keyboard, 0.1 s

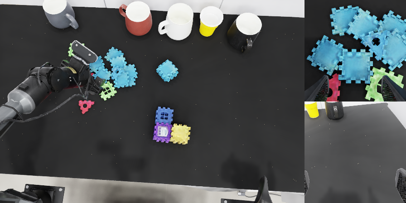R 301 597 -24, 19 44 88, 97 2 -22, 100. L -182 745 304, 30 87 40, 79 1 -61, 61. Camera 798, 0 96 28, 100 0 0

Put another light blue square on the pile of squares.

L> z2
